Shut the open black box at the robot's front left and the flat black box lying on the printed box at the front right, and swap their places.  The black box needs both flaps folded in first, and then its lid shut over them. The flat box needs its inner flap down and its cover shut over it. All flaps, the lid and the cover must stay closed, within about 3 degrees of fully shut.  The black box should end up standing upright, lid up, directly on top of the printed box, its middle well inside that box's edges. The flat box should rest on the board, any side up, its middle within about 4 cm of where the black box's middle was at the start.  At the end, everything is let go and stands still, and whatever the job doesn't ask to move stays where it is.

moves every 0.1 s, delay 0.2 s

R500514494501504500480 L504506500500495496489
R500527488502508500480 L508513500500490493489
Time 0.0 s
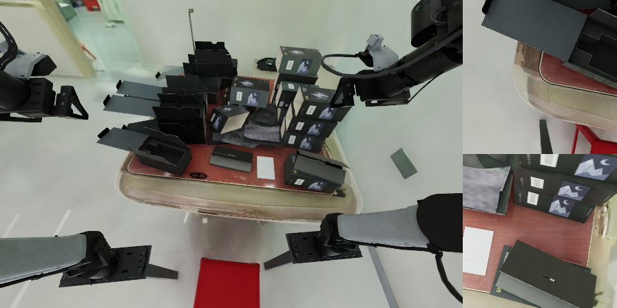C552 R579561344493586550599500513098 L404564325494590543599500514098

R500528484502510500491 L509514500500488492494
R500526482504512500480 L512511499501486491488
R501529483505513500480 L512510498502485490489
R501529484503513500491 L511509498503486491495
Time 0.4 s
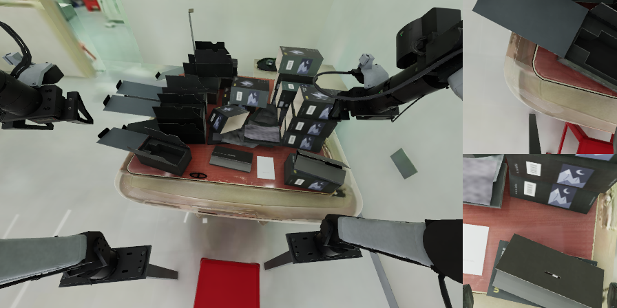C552 R579570340496586551600500508073 L405570325497592539597494522085

R501529484503513500480 L512510498502485490488
R502531484504514500480 L514511499502484489488
R502529484504513500490 L513510500502485489494
R503529485504514500480 L513511499502485489489
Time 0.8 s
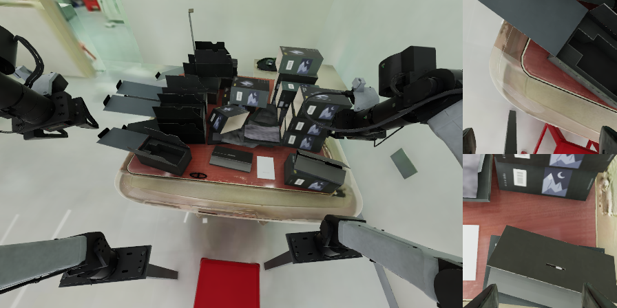C552 R579581335502584554600499497044 L408575325499592539592486536069

R503530485504515500480 L514512499503484488489
R504528486504514500491 L513510499502486489494
R504529486504515500480 L514510499502485489488
R505531486505516500480 L514511500502484488488
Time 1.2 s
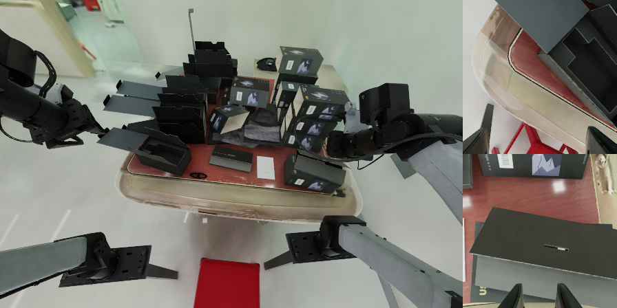C552 R578593329508583555599499486020 L411581324502592538584478550056

R505528487505515500500 L514511499502486489494
R505514493505512500500 L514513499502484487488
R505502499504508500500 L516515500502482486488
R504497502504506500500 L518518499501480484484
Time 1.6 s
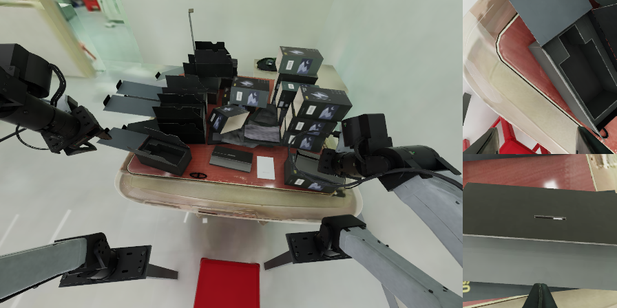C552 R578604324515581556597499476000 L414586325505592539573470561042

R502496502503504500500 L519519499500478484489
R502497501503503500500 L514511498501484488494
R501497501 L512509499501485489488
R501497501 L511508500502486489488
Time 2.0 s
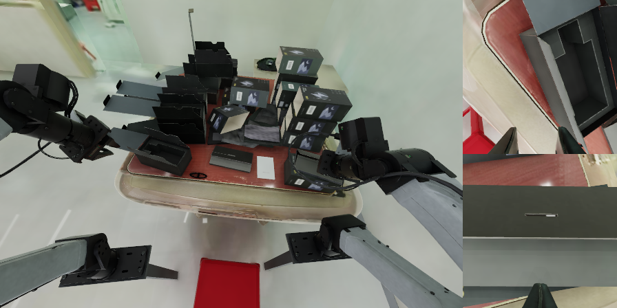C552 R579604324518581556596500471000 L419593325509591540556462573023

R501497501 L512510499501487489494
R501497501 L509506499501490492500
R501497501 L509503500501492493489
R500497501 L508502500502493494489
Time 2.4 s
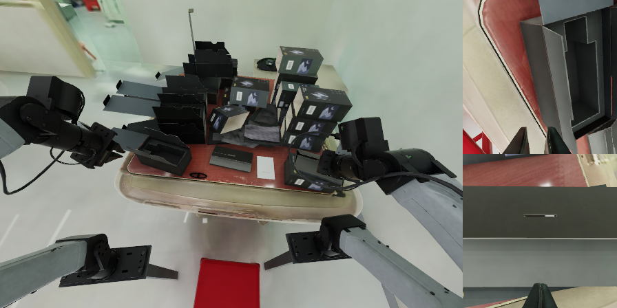C552 R579604324518580557595500470000 L421598324511590542542458580012

R500497501 L508504500502493494500
R501497501 L508504500502493494500
R501497501 L507504500501493494500
R501497501 L507504500501493494500
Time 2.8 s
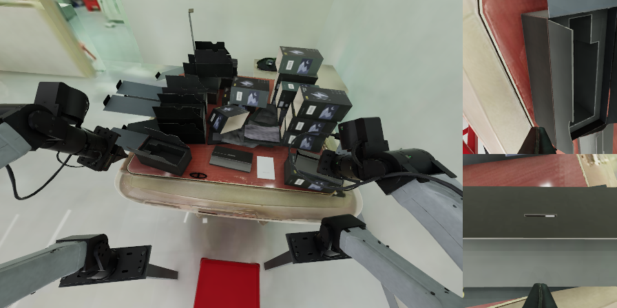C552 R579604324518580557595500470000 L423600324513590543533456583000

R501497501 L506501500502495495500
R501497501 L505499500502497496500
R501498501 L504497500502499498500
R501497501 L503496501
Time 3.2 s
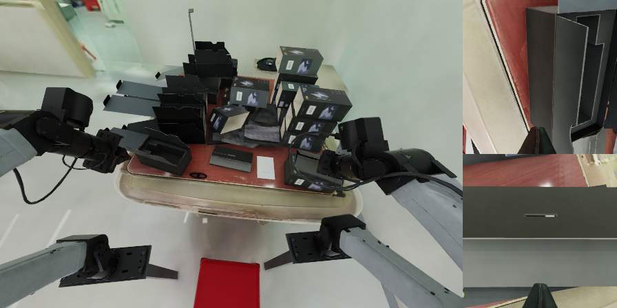C552 R579604324518580557595500470000 L424602324513589543526455586000

R501498501 L503497501
R500498501 L503496501
R500498501 L503496501
R500498501 L503496501
R500498501 L502496501
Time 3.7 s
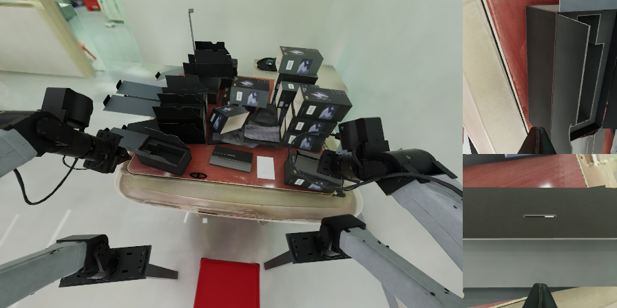C552 R579604324518580557595500470000 L424602324514589543525455586000

R500498501 L502496501
R501498501 L502497501
L502497501
L502497501
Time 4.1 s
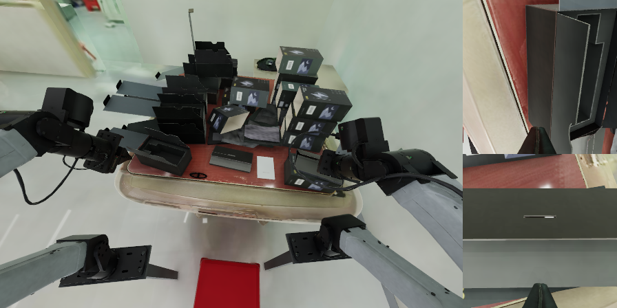C552 R579604324518580557595500470000 L424602324514589543525455586000

L502497500
L502497500
L501498500
hold
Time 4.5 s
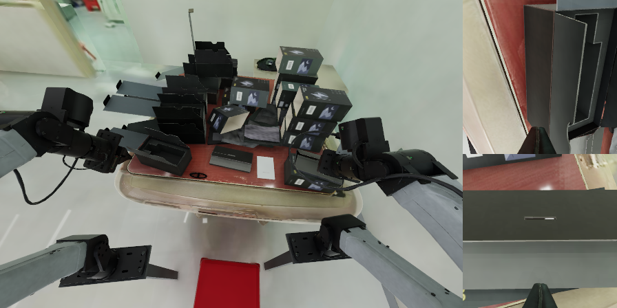C552 R579604324518579558595500469000 L425602324514589544525454585000

hold
R502510505 L506510509
R504521510 L511521518
R506528510 L513530519
R504530509495498500500 L512526524496500500500
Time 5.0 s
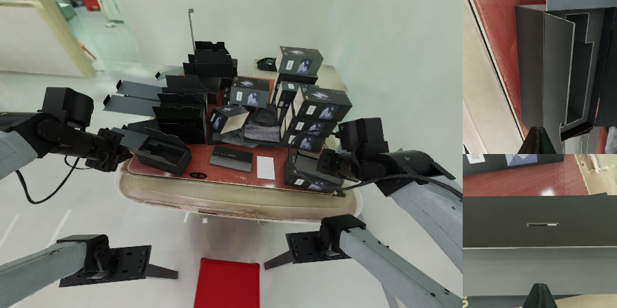C552 R580604326519578560595502469000 L426602327515587547525451583000

R502529509495497500500 L510515531497499500500
R501526507496497500500 L509505534
R500526504496497500500 L508505537
R499527502497497501500 L507512538503498501500
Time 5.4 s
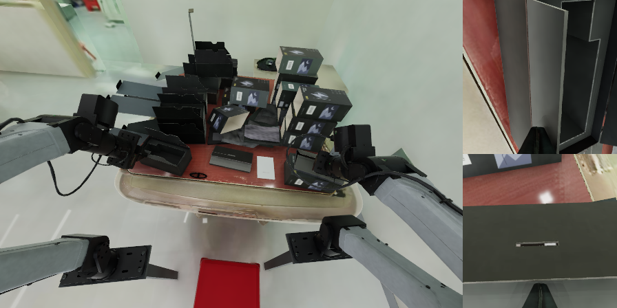C552 R582613330520578560594501467000 L431611334517589543526454585000

R498520499497498501500 L504524527
R498513497496498501500 L501530518
R498509496496498501500 L499521509
R498509496496498501500 L497517499496498502500
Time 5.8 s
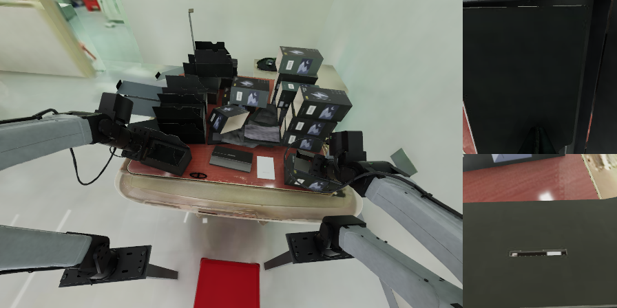C552 R582618332520577560595501467000 L433616345518587546526451583000

R495489489496498501500 L498486498497499502500
R493469481496498501500 L498462498498499502500
R494448484 L500439505
R494431496504499501500 L502420516507499502500
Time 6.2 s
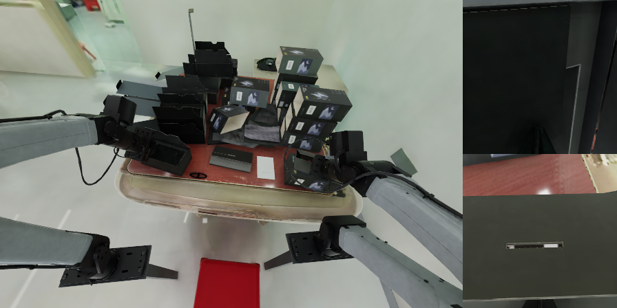C552 R582618329520580556595499468000 L433619344517589542525455586000

R500445516507500501500 L506434530508499501500
R506470528505500501500 L509457539507499501500
R509491532 L510478542503499501500
R505508523 L508507535
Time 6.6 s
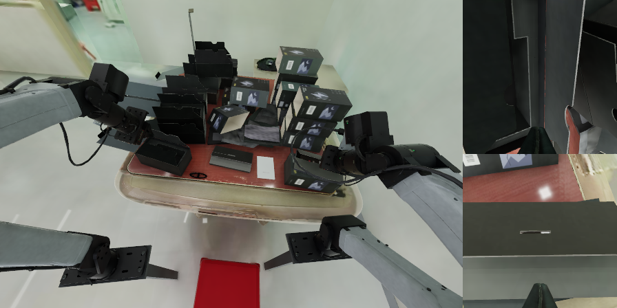C552 R582601327519579558595500468000 L435598349517588544526453584000

R500517516500496501500 L506521531
R498522508499496501500 L504523525
R497532499497497501500 L498526506
R496535497498498501500 L492530489
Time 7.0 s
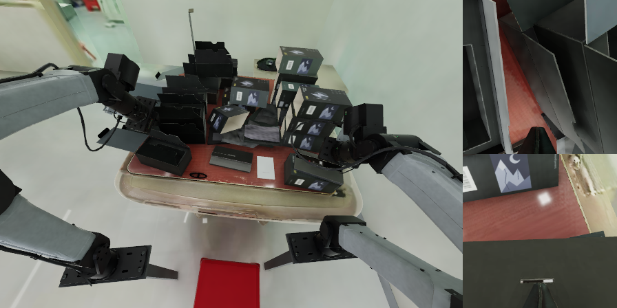C552 R584604336520578559594500467000 L438600360518588545526452584000

R496533495497498501500 L490530480498498502500
R496531495497498501500 L488524476
R496530497498498501500 L487519477
R496523497497498501500 L486525478
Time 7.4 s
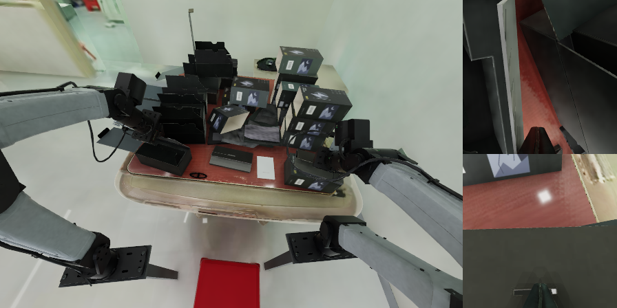C552 R584614335520579558595500467000 L438611357517589543526454585000

R496513496497498501500 L486530482
R496510495496498501500 L490520489
R496510495496498501500 L492510493
R501490494491498503500 L490487489497500503500
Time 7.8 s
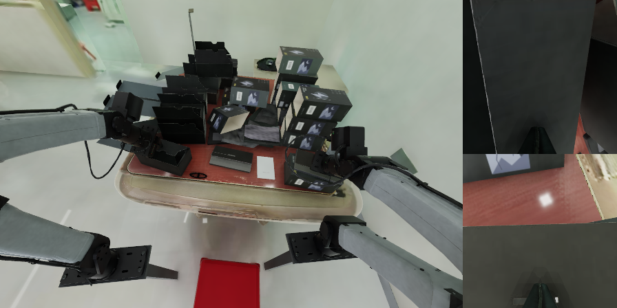C552 R584618336520577560595501467000 L436619351517587546525451583000

R505470492486498505500 L487465484496500503500
R518468496486498506500 L477460488504500500514
R528471506493497506500 L471458506517501497510
R529485503493494506500 L470469505518502497506
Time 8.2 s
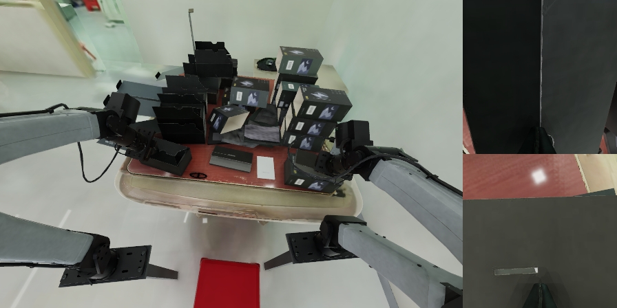C552 R586615331520586548594498465000 L434617344516590540525457587002

R529492501492492506500 L470488495514504496510
R530493502493491506500 L469496493514505495511
R531495502494491505500 L469497493514505495506
R524501504496491504500 L470494493516506495512
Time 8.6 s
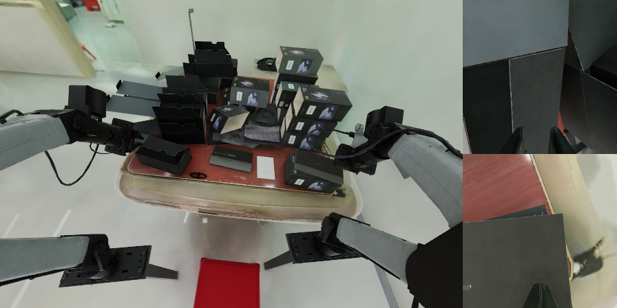C552 R599612330517592536592498461000 L422607346517580557520440578018

R518508505498491503500 L469493493517507495512
R511509506499492503500 L474493494516507495506
R505511507501494502500 L474493494517508495512
R499516506501495502500 L472493494518509494512
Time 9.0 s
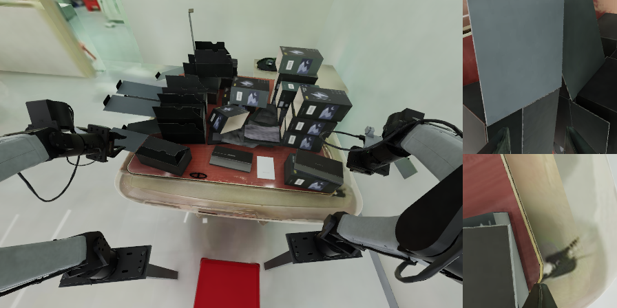C552 R608615329513595529593498464000 L408607343520568570515427567032

R496518503501496503500 L476495493516508494506
R494515499499497504500 L478505495516509493509
R494508500499497504500 L477512496519509492509
R496503501500498503500 L484513495514507493505
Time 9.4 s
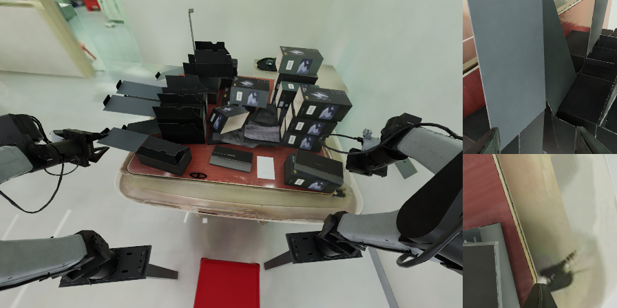C552 R610619330513594530594498467000 L396605342524553582513415551046

R496503502500498503500 L490521494513507491506
R496503502500498503500 L489523498516507492505
R496503502500498503500 L489529496512506490500
R496502502500498503500 L496532504508505486500
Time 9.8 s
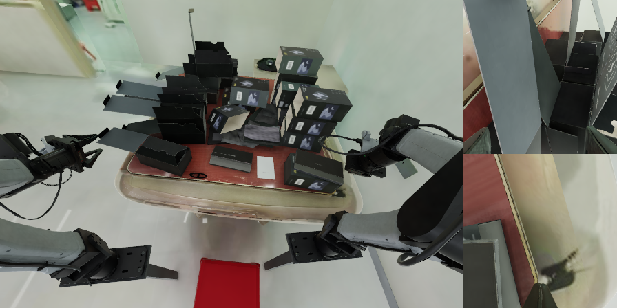C552 R610620330513595530594498467000 L387608342527534590514406531056

R496502502501498503500 L498526514510505488500
R496502502501498503500 L501523511504504487500
R496502502500498503500 L508519512497503486500
R496502501500498503500 L509504518498502492500
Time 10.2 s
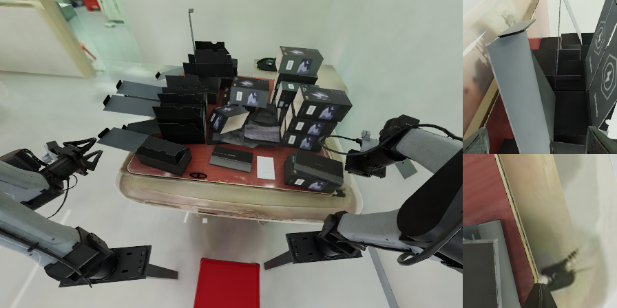C552 R610620330512595530594498467000 L382617345531518594512402514056

R496502501500498503500 L507500522499502496500
R496502501500498503500 L501501521
R496502501500498503500 L497501518
R496502502500498503500 L497501516
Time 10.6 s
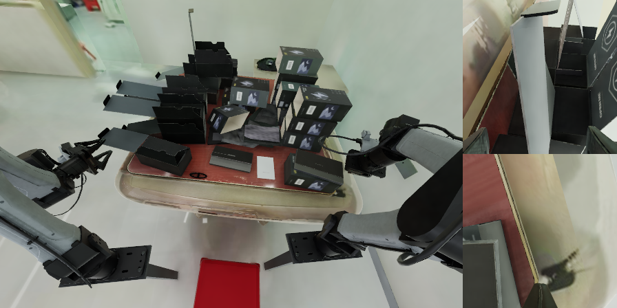C552 R610620330512595530594498467000 L386619349536516592504401516056

R497502501500498502500 L496501515
R498501501 L496501515
R498500501 L496501514
L496501514
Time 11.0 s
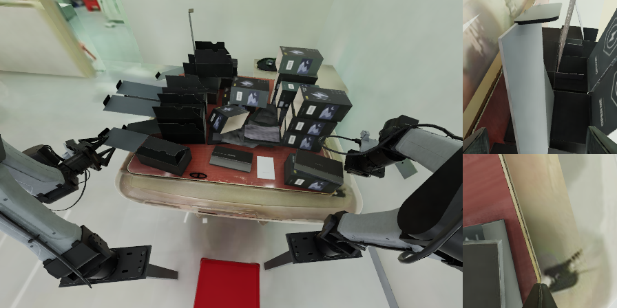C552 R609620330511595530595499468000 L388619353536517592503401517056

L496501512
L495501509
L494501507
L494500506
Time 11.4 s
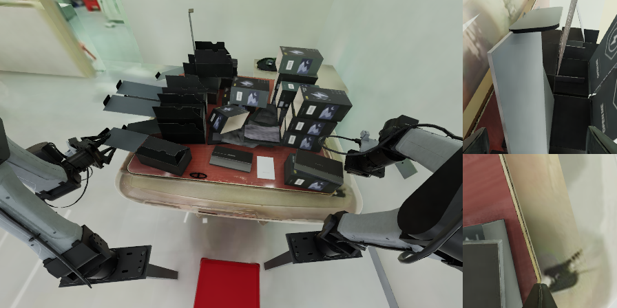C552 R609620330511595530595499468000 L388619355536517592502401517056

L495500506
L495501506
L495500506
L495501506
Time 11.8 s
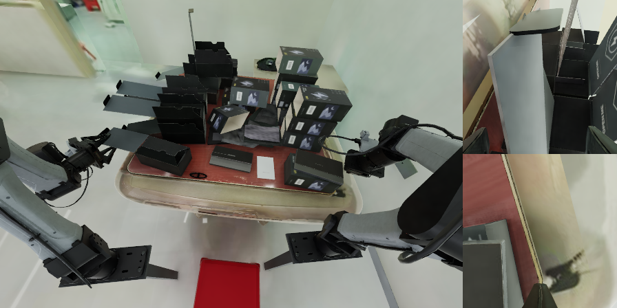C552 R609620331510595530595500469000 L388620355535517592502402517056

L495500506
L495501506
L495501506
L495500506
L495500506
L495500506
L495500506501499501460
L495500506501499501460
L496501504501499501464
L497501504501499501483
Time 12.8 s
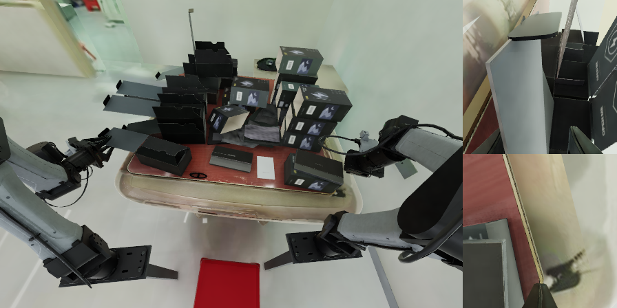C552 R609621331510595530595500469000 L387619356535517592502401517027

L497501504
L497507501
L497506501
L497507501
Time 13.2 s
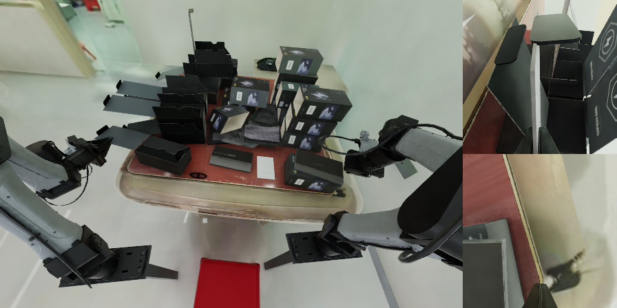C552 R609621331510595530595500469000 L387618357536515592502401515002

L495505494499496501499
L492504486499493501499
L491504480499490501499
L489503475498489501499
L488501474498488501499
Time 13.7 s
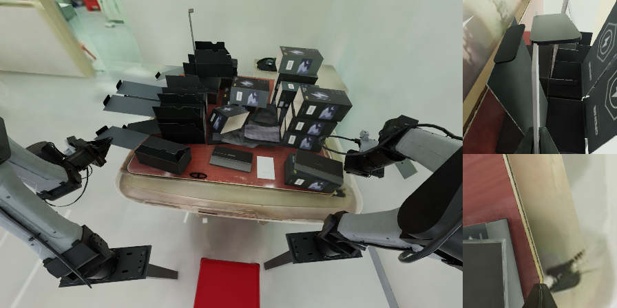C552 R609621331510595530595500469000 L387618355534514593502401514002

L486499474499488502499
L487498477500488503499
L487497480500489503499
L488497483500490502499
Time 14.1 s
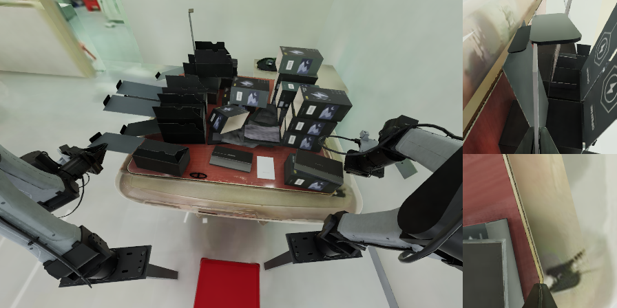C552 R609621331510595530595500469000 L386618347525515596499401516002

L489497489500492502499
L490497490501493502499
L490496490501493503499
L490496489500493502499
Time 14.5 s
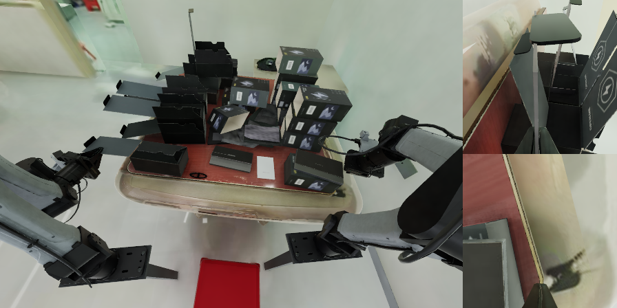C552 R609621331510595530595500469000 L385618343519516597498401516002

L490496489500493502499
L491495489500493502499
L492495491501494502499
L493495494501496502499
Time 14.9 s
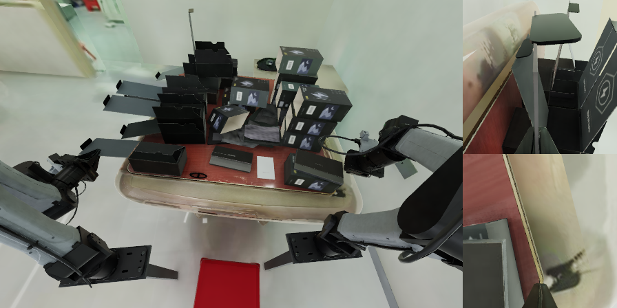C552 R609621331510595530595500469000 L383617340515516598498401516002

L494496496501497502499
L494496497501497502499
L495496497501497502499
L495496497501497502499
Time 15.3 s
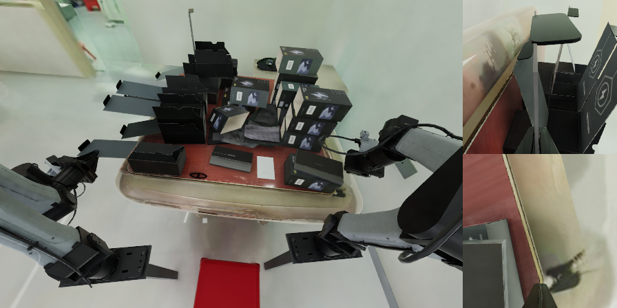C552 R609620331510595530595500469000 L383617339513516598498401517002

L495496497501497502499
L495496497501497502499
L495496497501497502499
L495496498
L495496498
L495496498
L495496498
L495496498
L497496499
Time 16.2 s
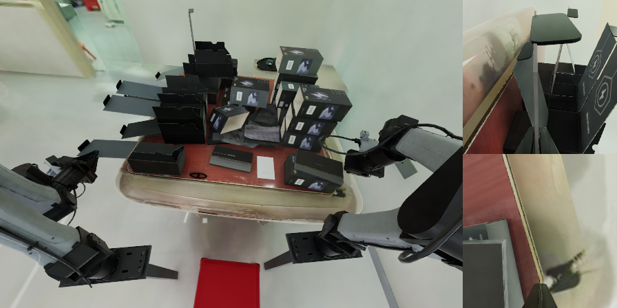C552 R609620331510595530595500469000 L383617339512516598498401516002

L499498499
hold
hold
hold
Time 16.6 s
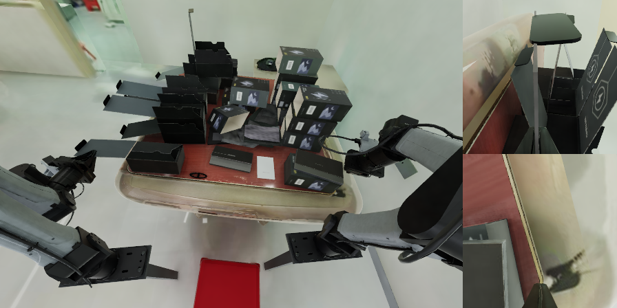C552 R609620331510595530595500469000 L382616338509516598499401516002

hold
R494500501 L501499500500501500529
R487500502 L501499500500501500529
R485500502 L502485500500501500540
R486500500 L503472501499501499540
R487500498 L502457502501501501528
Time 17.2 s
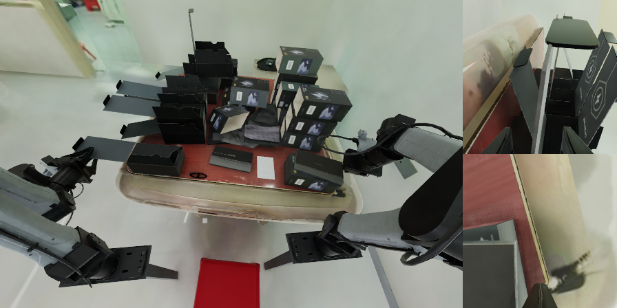C552 R607620332509595531596501471000 L381616338509516598499401516035

R490502497 L500463503502501503509
R489503496 L501462506502501503530
R488504495 L504461506501502502529
R486504495 L506452506501502503514
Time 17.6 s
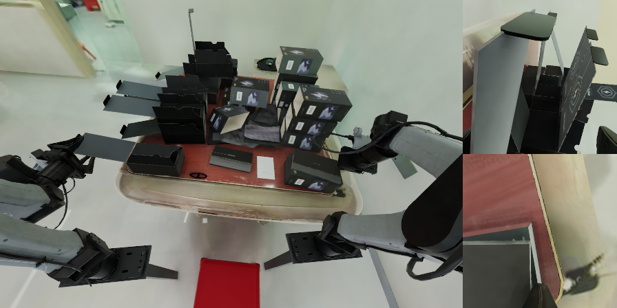C552 R603619333509594532596501471000 L383606337509517598497402518077

R489505494 L504460507502502504500
R489506493499503501500 L512462508501504505500
R487507493498503501500 L520466507497505504500
R485508493498502501500 L527460507496507506500
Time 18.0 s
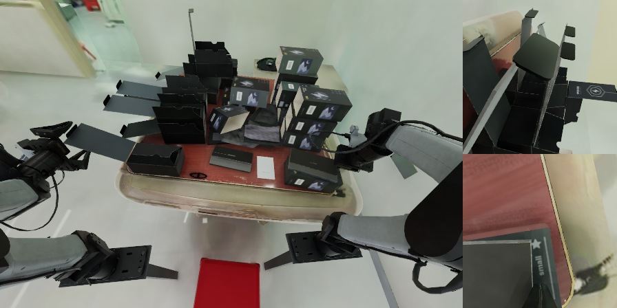C552 R600618334509594533596501471000 L384595337509519598496402519097

R488508492498503500500 L519462507500506508500
R489508492498503500500 L522467508499506509500
R488508492498503500500 L529475507494507507500
R487508492497503500500 L536472507493508507500
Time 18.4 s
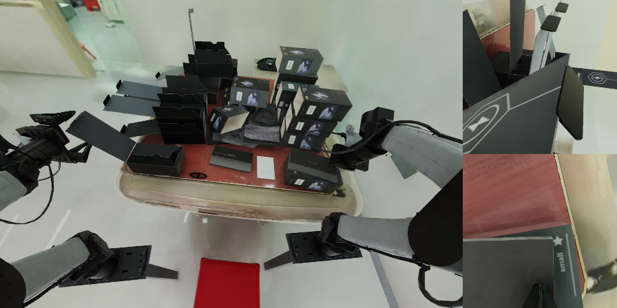C552 R597618335509594533596501471000 L391586338514525596499403525097

R490508492497503500500 L525472508497506508500
R490508492498503500500 L527478507497506508500
R489507492498502500500 L533487506494506507500
R487508493498502500500 L540488506493508507500
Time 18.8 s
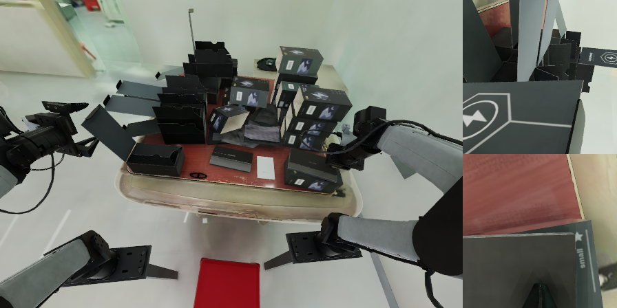C552 R594618335509594533596501471000 L402580339521534592504406534097

R490508492498503500500 L528487506496505506500
R495508491498503500500 L527492506495504506500
R498508490498503500500 L532499505493505505500
R499508490497502500500 L539503505492506505500
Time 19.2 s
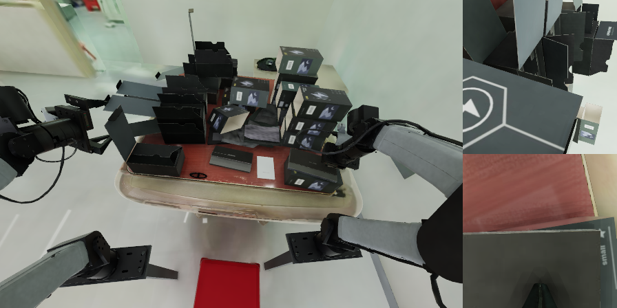C552 R590618336509594533596501471000 L414579340527543586511410542097

R499508491497502500500 L528501506494503504500
R503498489499499500500 L525509507492503503500
R507489488500496500500 L526516508491503503500
R511480489501492499500 L533522508489505503500
